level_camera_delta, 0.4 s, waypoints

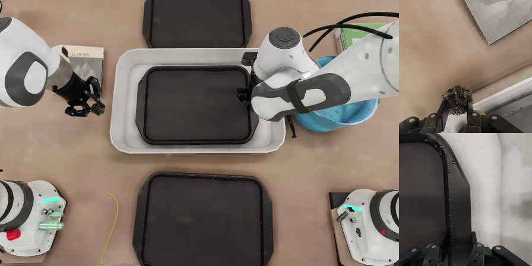R 189 834 360, 1 100 -1, 100 -1 0, 35. L -330 759 307, 22 97 -10, 47 -1 88, 29. Camera 860, 0 96 28, 100 0 0

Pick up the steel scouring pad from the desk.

R502506502501500501465 L662488550496480495471
